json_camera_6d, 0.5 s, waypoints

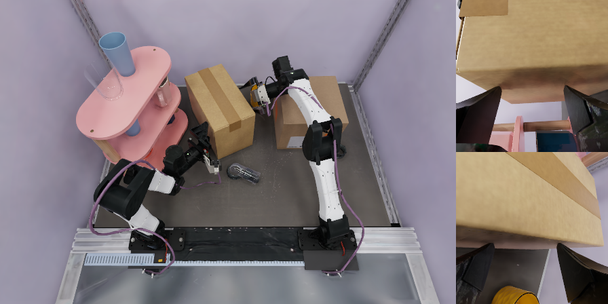R 63 -210 998, -92 26 28, -34 -90 -27, 85. L -80 -73 960, 69 -61 38, 0 53 85, 85. Camera 951, -3 -49 -87
{"right": {"position": [0.063, -0.210, 0.998], "rotation": [-0.184, 0.340, -0.922, -0.336, -0.903, -0.267], "gripper": 0.085}, "left": {"position": [-0.080, -0.073, 0.960], "rotation": [0.719, 0.588, -0.370, 0.000, 0.533, 0.846], "gripper": 0.085}}

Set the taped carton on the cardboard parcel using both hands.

{"right": {"position": [0.085, -0.217, 1.016], "rotation": [-0.247, 0.396, -0.885, -0.342, -0.890, -0.303], "gripper": 0.085}, "left": {"position": [-0.097, -0.101, 0.980], "rotation": [0.719, 0.585, -0.375, 0.022, 0.520, 0.854], "gripper": 0.085}}
